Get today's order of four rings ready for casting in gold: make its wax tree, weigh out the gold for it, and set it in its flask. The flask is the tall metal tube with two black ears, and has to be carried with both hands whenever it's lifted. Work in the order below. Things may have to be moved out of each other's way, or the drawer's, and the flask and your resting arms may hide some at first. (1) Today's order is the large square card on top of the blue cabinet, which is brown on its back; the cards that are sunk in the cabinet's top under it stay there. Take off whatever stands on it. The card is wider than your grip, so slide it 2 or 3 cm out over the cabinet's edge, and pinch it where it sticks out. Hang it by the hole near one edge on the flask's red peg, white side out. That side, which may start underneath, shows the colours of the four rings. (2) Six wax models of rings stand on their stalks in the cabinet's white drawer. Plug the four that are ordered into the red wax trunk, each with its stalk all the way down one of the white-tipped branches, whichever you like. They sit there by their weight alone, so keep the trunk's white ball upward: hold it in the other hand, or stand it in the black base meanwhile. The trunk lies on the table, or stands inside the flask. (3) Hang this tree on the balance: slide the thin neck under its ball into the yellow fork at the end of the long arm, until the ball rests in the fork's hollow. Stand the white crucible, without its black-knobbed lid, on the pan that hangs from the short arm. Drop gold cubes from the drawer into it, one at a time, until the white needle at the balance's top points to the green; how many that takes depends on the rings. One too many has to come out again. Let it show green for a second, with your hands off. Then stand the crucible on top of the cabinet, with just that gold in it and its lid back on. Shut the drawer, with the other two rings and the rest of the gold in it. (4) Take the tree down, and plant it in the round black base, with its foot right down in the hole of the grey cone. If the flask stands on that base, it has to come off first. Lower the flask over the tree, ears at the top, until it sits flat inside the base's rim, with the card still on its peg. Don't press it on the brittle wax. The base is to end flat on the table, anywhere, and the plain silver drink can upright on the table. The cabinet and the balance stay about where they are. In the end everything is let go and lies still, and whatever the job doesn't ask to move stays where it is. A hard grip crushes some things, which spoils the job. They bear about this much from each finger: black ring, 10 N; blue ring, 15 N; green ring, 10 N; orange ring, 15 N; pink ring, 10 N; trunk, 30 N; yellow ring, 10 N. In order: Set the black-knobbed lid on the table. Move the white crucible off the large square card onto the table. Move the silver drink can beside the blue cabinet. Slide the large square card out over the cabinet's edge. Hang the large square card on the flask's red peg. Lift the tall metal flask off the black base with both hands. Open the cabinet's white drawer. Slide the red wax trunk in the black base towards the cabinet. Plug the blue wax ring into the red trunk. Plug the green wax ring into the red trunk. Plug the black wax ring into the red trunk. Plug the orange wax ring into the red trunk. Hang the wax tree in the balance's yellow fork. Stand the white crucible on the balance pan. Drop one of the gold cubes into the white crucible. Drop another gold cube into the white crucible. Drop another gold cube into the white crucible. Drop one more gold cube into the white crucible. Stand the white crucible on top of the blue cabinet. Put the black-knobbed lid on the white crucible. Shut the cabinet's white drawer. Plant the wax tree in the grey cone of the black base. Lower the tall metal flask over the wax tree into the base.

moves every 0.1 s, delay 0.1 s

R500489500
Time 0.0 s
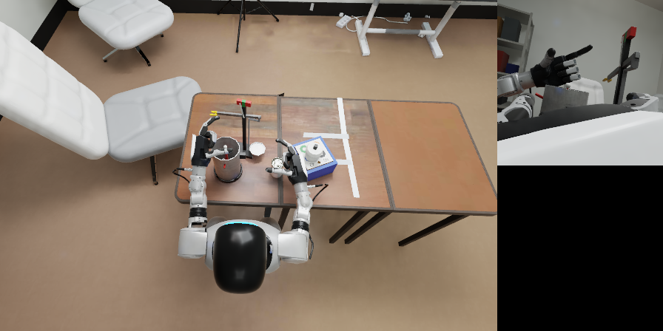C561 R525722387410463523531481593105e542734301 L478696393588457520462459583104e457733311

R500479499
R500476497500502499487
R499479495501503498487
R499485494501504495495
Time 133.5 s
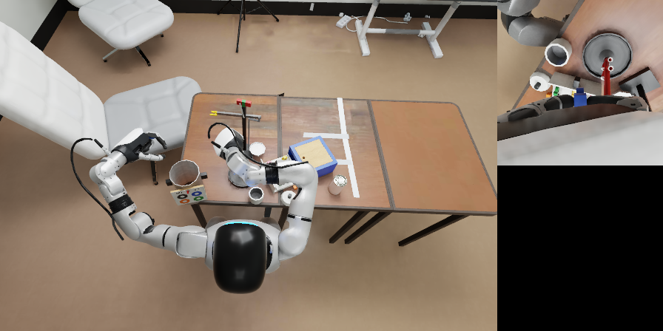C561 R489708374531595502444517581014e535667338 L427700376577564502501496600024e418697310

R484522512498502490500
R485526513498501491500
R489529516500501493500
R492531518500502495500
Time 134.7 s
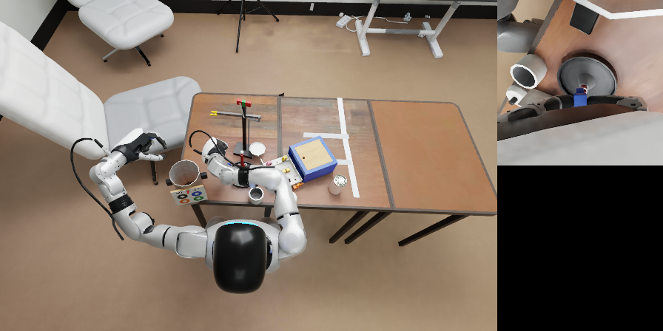C561 R478735383542591497444528578013e518682341 L427700376577564502501496600024e418697310

R511511510503501497500
R511509509503502498500
R511509508502502498500
R511509507502501498500
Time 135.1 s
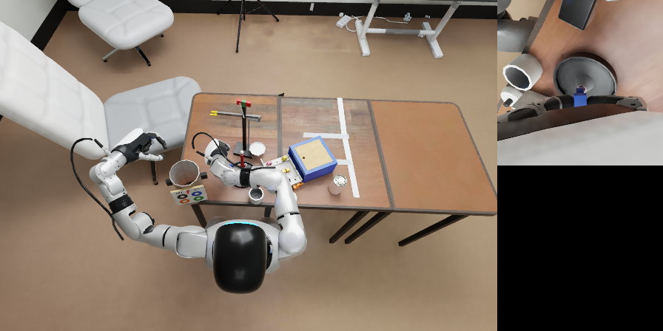C561 R480738384542591497445528578013e519684341 L427700376577564502501496600024e418697310

R510508507503501498500
R510509507503501498500
R509507506502501498500
R508504506502501498500
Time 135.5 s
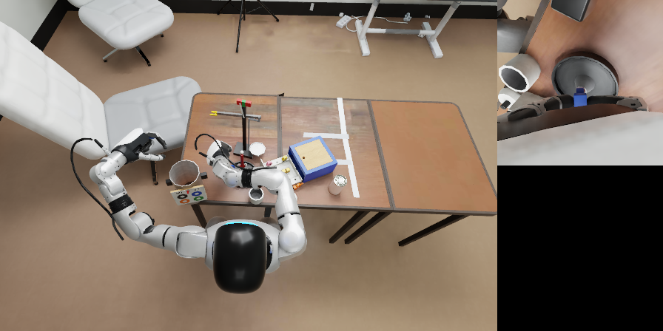C561 R481741384542591497445528579013e520686341 L427700376577564502501496600024e418697310

R506502506502500498500
R505502505502500497500
R506502505502500497500
R507502505502501498500
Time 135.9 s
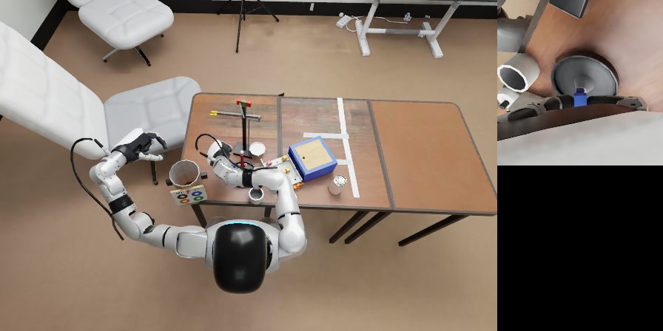C561 R482741385542591497445528579013e521686342 L427700376577564502501496600024e418697310

R505502504
R503501502
hold
hold
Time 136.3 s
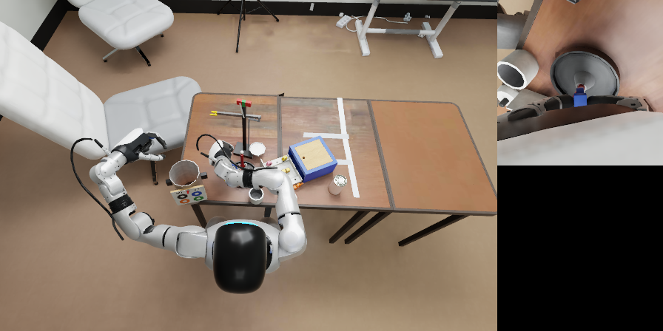C561 R483742385544590498446528579013e521686342 L427700376577564502501496600024e418697310

hold
R501500500
R502501500
R502502500500500501500
R502502500
R502501500
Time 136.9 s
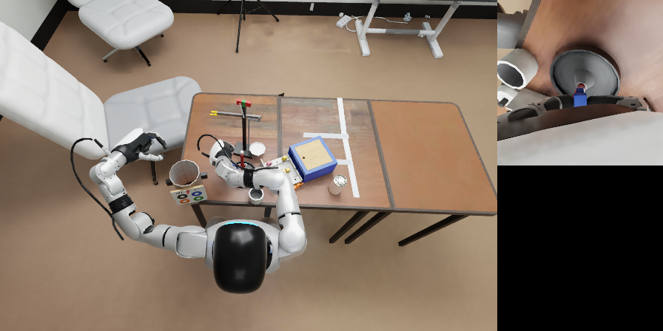C561 R484742386543590498446527579013e522686342 L427700376577564502501496600024e418697310

hold
R500502500
R501503500
R501503500
